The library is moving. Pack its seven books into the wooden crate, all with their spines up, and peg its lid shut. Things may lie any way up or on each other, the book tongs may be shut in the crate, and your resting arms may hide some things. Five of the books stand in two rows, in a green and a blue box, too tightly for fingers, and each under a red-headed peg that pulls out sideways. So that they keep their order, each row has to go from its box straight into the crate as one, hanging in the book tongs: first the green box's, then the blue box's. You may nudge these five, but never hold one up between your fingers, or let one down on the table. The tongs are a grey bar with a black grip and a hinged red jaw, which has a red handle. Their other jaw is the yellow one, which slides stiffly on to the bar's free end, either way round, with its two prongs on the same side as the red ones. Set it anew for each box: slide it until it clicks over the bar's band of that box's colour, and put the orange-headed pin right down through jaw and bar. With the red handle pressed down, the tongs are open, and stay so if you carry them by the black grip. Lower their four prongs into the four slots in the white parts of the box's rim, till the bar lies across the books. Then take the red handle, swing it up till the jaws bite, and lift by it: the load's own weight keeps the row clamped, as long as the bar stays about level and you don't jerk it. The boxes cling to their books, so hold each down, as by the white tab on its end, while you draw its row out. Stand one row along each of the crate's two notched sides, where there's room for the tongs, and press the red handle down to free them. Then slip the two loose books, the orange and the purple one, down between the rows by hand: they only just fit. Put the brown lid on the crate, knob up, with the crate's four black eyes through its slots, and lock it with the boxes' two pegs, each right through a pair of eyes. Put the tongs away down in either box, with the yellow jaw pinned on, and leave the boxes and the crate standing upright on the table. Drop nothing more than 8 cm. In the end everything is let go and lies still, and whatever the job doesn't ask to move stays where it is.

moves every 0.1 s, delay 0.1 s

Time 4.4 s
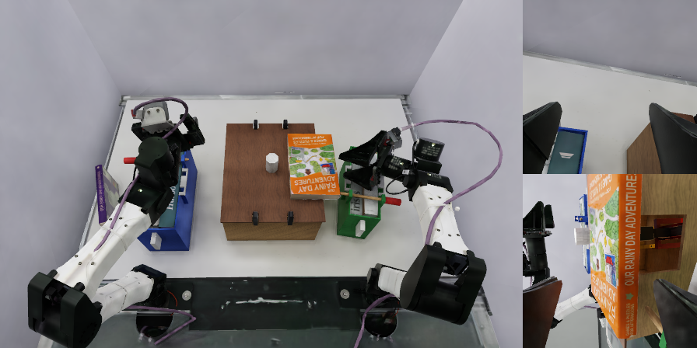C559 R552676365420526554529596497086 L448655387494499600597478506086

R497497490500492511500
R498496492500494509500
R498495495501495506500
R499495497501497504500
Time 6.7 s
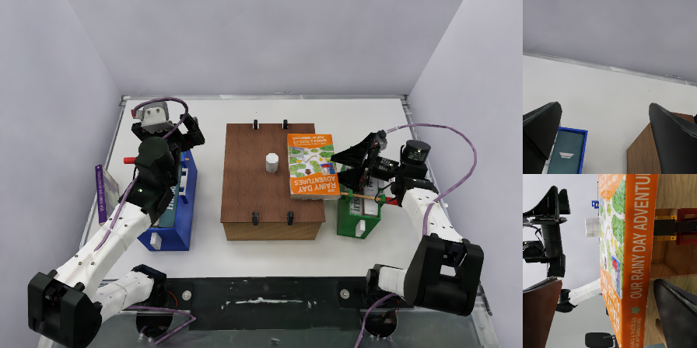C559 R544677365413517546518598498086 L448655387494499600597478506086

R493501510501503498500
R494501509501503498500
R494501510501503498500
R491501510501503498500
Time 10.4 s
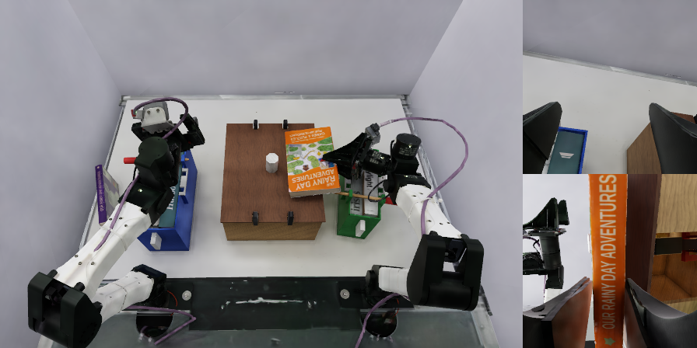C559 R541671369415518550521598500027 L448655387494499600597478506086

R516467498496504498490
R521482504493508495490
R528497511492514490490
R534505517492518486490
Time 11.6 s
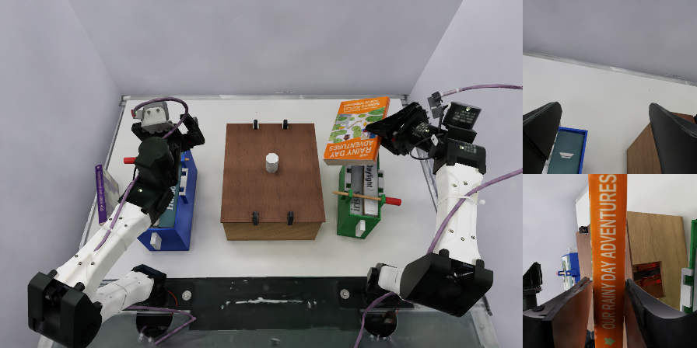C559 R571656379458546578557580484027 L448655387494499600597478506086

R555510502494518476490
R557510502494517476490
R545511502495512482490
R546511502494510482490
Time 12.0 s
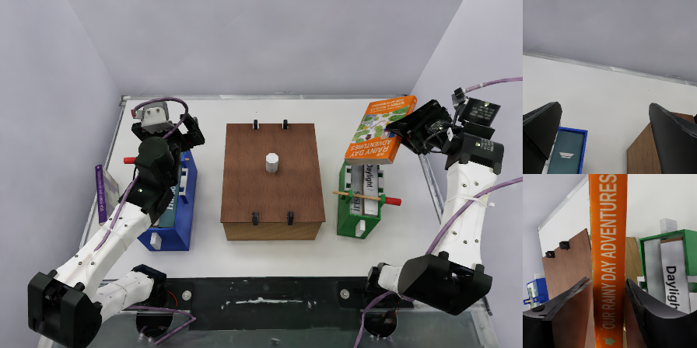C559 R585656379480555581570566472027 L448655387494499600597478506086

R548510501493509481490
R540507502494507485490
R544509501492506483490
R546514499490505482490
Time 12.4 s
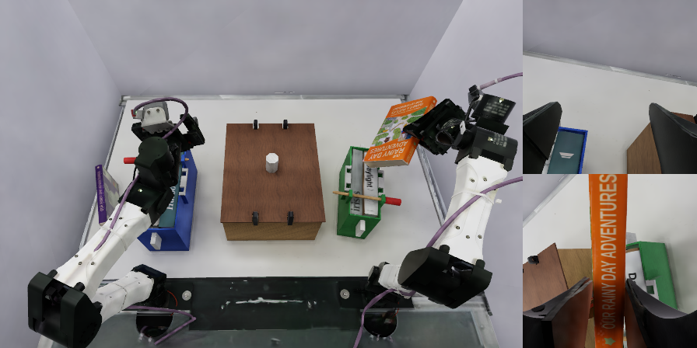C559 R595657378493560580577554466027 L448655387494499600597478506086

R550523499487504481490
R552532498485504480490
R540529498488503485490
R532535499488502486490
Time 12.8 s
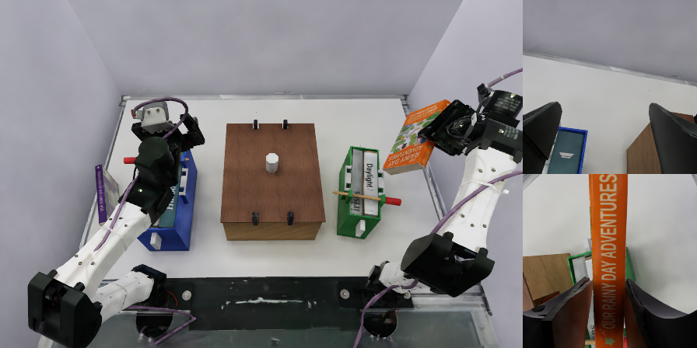C559 R607664377505569572584537459027 L448655387494499600597478506086

R528539500488501487490
R524538501489502489490
R524548503487502490490
R525552506486502490490
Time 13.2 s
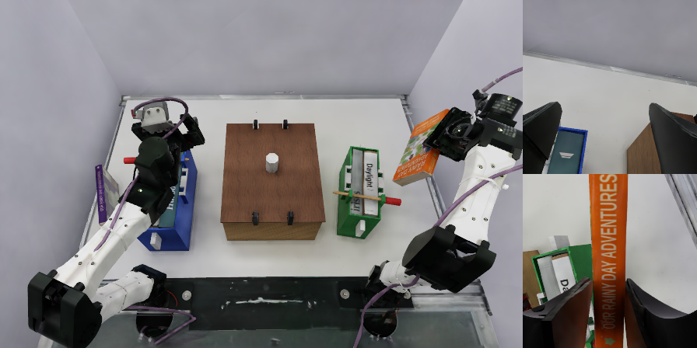C559 R612671375511575565587525457027 L448655387494499600597478506086

R523545507489502491490
R521549508488501491490
R518548507488500491490
R517547506488500491490
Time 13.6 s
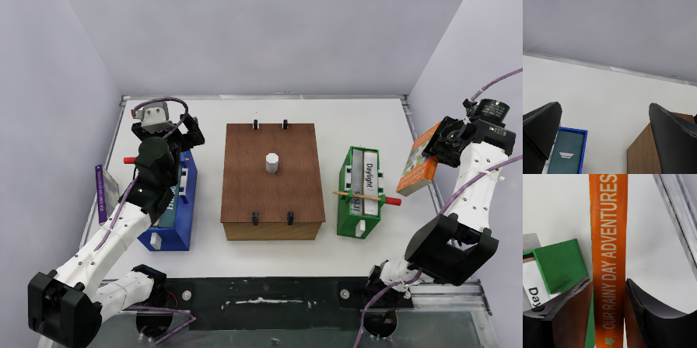C559 R616682375515581557588516455027 L448655387494499600597478506086

R515540505490501492490
R514536504491501493490
R513532503493502493490
R512531503493501494490
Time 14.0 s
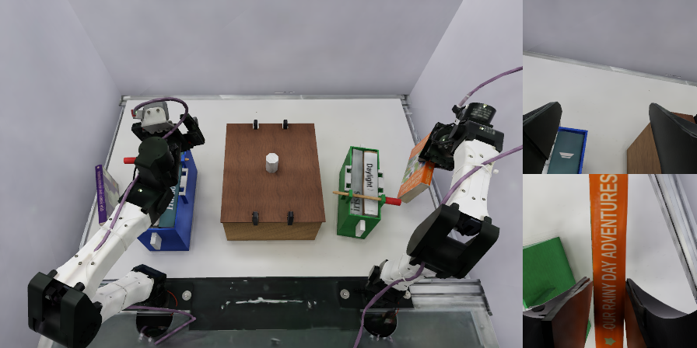C559 R618689375517584551589509456027 L448655387494499600597478506086

R510531502493501495490
R510529502493501495490
R509528501493502495490
R509527501493502496490
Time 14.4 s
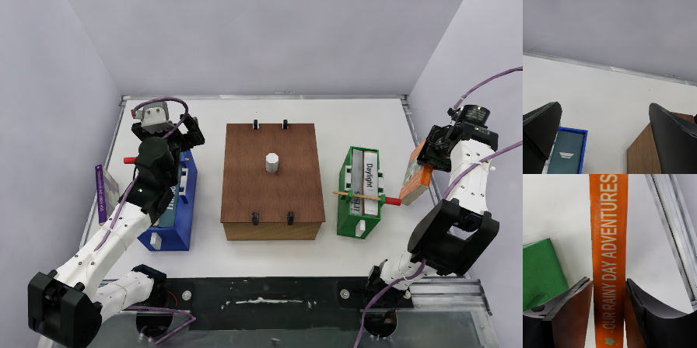C559 R619694376518585549590505457027 L448655387494499600597478506086

R509527500493502496490
R509527499494502496490
R508524498494502496490
R507521498495502497490
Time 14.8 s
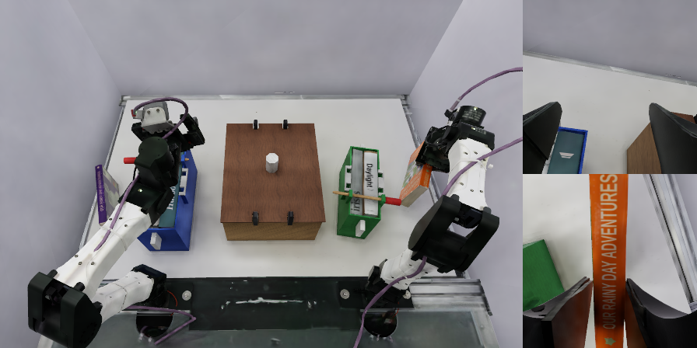C559 R619697376519586547590504457027 L448655387494499600597478506086

R506517499496502497490
R506517499496502497490
R506517499496502497490
R506517499496502497490
R505516498496502498490
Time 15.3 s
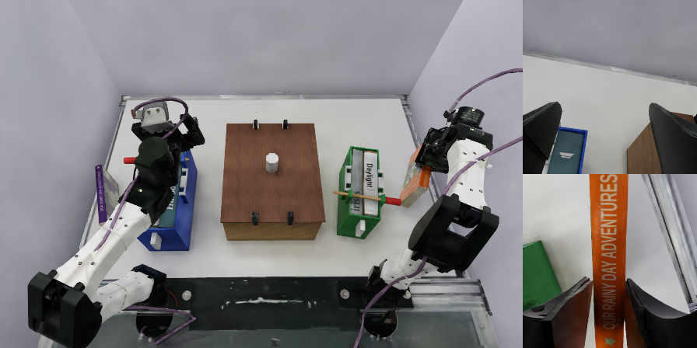C559 R620698376520587546590502457027 L448655387494499600597478506086

R504511499497501498490
R503504499
R502499500
hold
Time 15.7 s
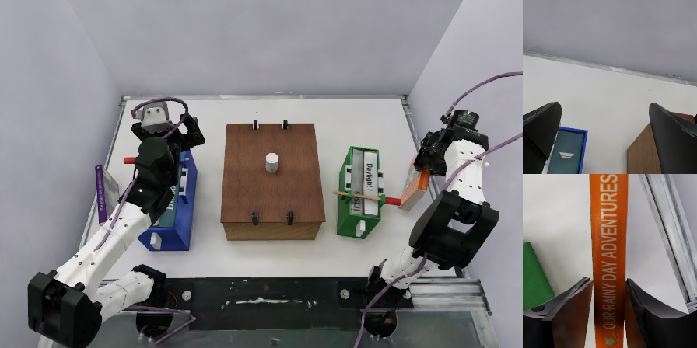C559 R621701376522588543590499456027 L448655387494499600597478506086

hold
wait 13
R499504499502501500490
R499509499503501499490
R499511500504501499490
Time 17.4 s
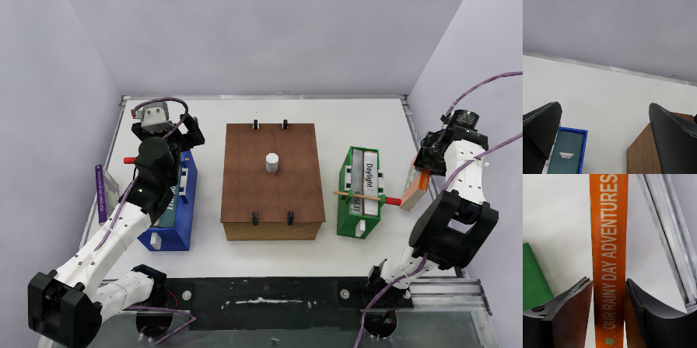C559 R621703374522588542590499456027 L448655387494499600597478506086

R500507504506501498490
R503498509508501497490
R504497510508501497490
R504497510507501498490
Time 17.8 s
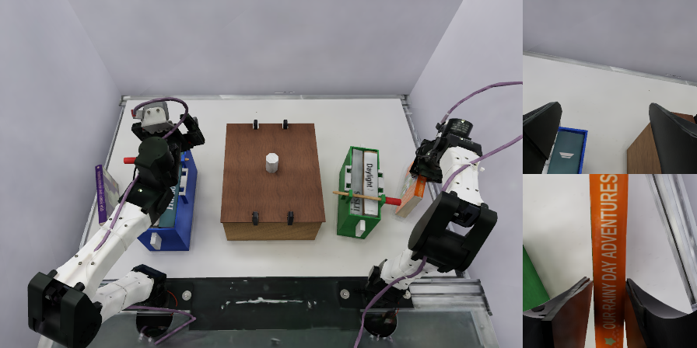C559 R620707373522588542590499456027 L448655387494499600597478506086

R503501509506501498490
R503502507505501499490
R502500507504501499490
R503497507504501499490
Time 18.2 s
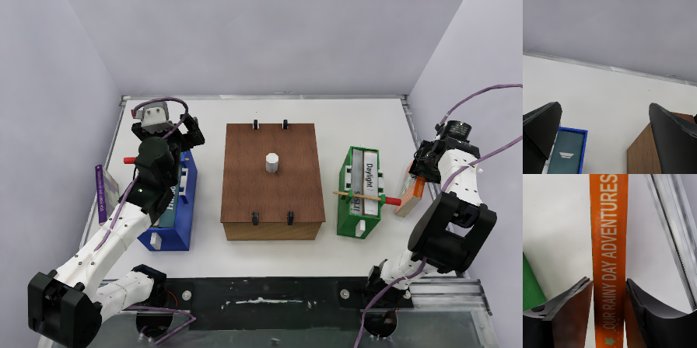C559 R620709373522587543590499456027 L448655387494499600597478506086

R502495508505501499490
R503495507504501499490
R502495507504501499490
R502495506504501499490
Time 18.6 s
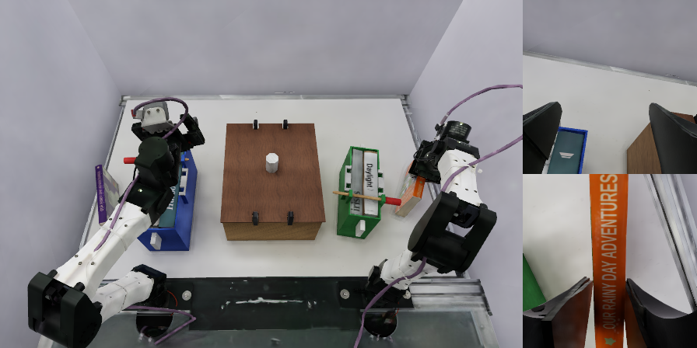C559 R620709374523587544590499456027 L448655387494499600597478506086

R502496506504501499490
R502496505503501499490
R501497503
R500498501
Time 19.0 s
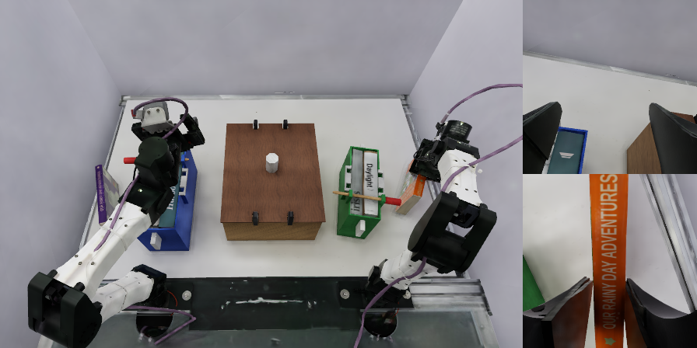C559 R621708375524586546590499456027 L448655387494499600597478506086

hold
R499502499
R499506499
R499507499
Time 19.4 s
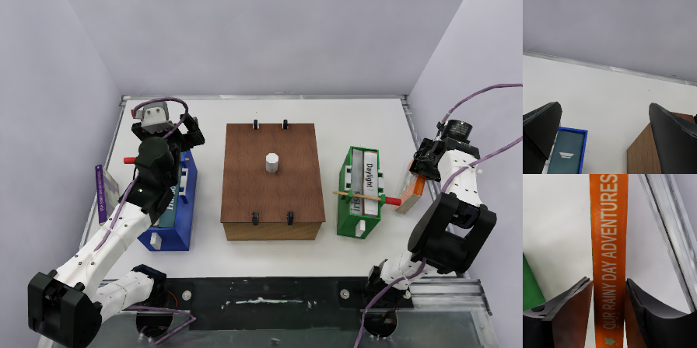C559 R621708376524585547589499455027 L448655387494499600597478506086

R500505500
R500502501
hold
hold
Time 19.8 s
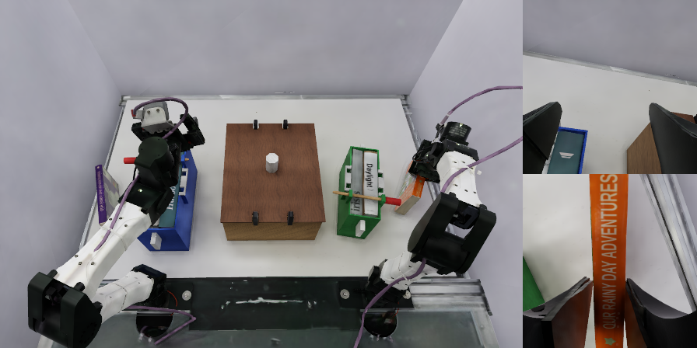C559 R621709375524585547589500455027 L448655387494499600597478506086

hold
R500505500
R500508500
R500507500
R500506500
R500504500
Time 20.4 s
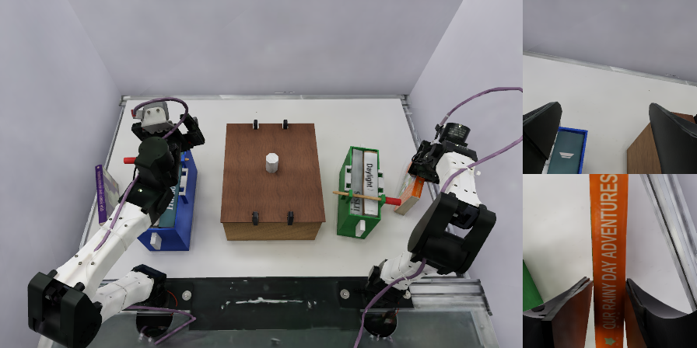C559 R621710375524585547589500455027 L448655387494499600597478506086

R500503500
R500504500
R500504500
R500504499
R500504499
R500504499
R500503500
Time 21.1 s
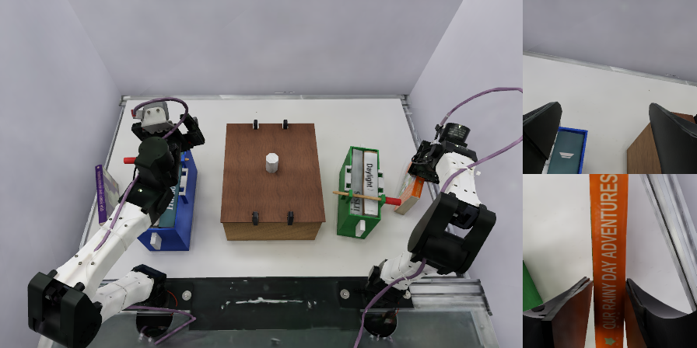C559 R621710375524585547589500455027 L448655387494499600597478506086

R500502500
R500502500
R500502500
R500502500
R500502500
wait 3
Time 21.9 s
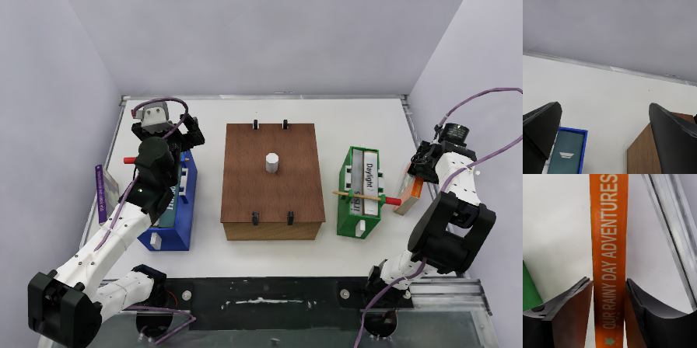C559 R621711375524585547589500455027 L448655387494499600597478506086

hold
R501500500500500500529
R501500500500500500529
R501500500500500500527
R500501498
R499502496
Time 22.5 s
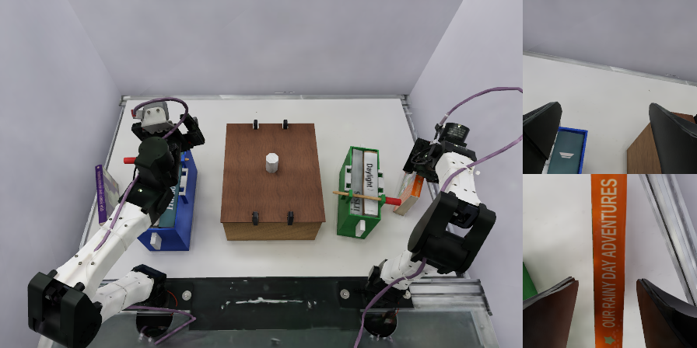C559 R621710376525584548589500455055 L448655387494499600597478506086

R499502496
R499502496
R496490490
R492479483
R484465481500498501500
R478451482503496499500
R465440494509490498500
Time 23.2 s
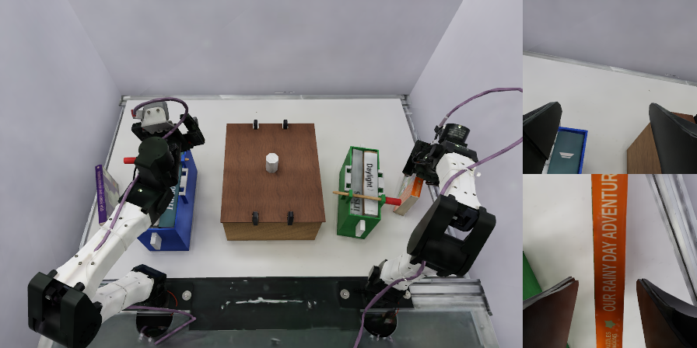C559 R619706372524585546589500455055 L448655387494499600597478506086

R452440503512485498500
R448452508511483499500
R450463509510484499500
R455471510509485500500
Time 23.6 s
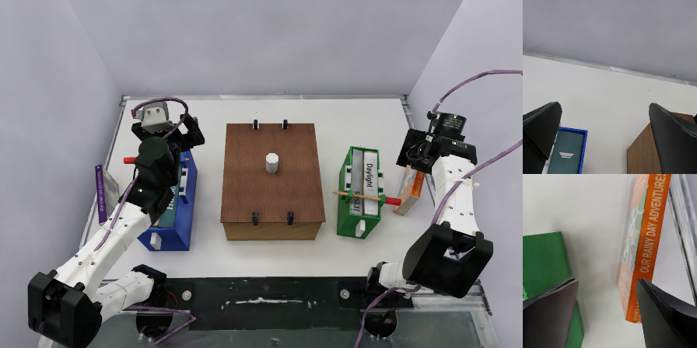C559 R605691375518578559595501470055 L448655387494499600597478506086

R469479506506490500500
R468480507506490500500
R464480508507489500500
R455479509508486500500
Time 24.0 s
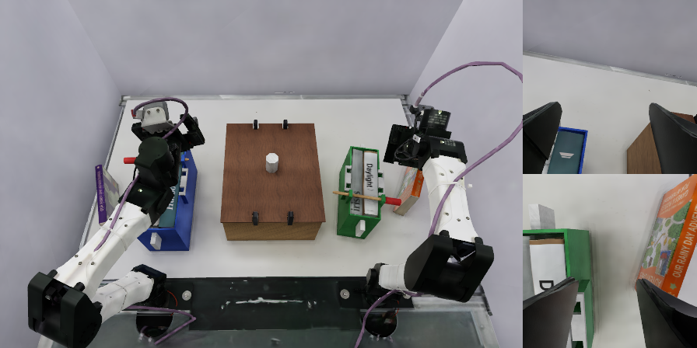C559 R595689378511577563598501482055 L448655387494499600597478506086

R466480507508489500500
R468480505508490500500
R466481505509489500500
R456481505509486500500
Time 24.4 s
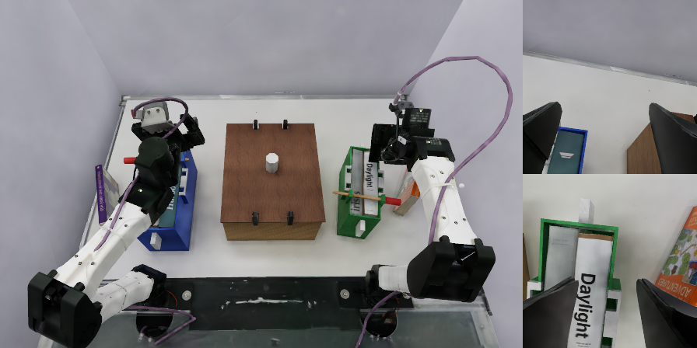C559 R584687379503576565600501494055 L448655387494499600597478506086

R450480502509483500505
R452481498509484500505
R456482495508485500500
R457480491508484500500
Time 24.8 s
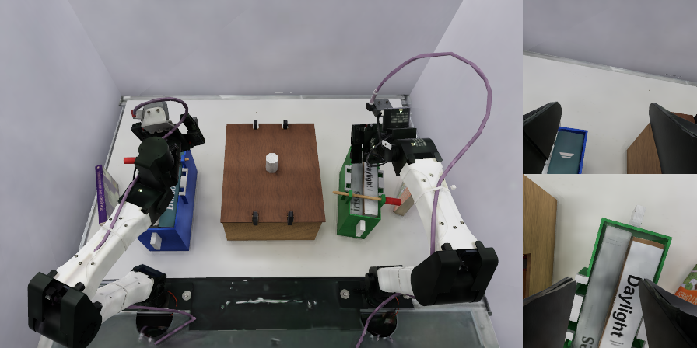C559 R568684378491572568599501513059 L448655387494499600597478506086

R458480487508484501500
R459480485507484501500
R458481483507483502500
R458483481506482502500
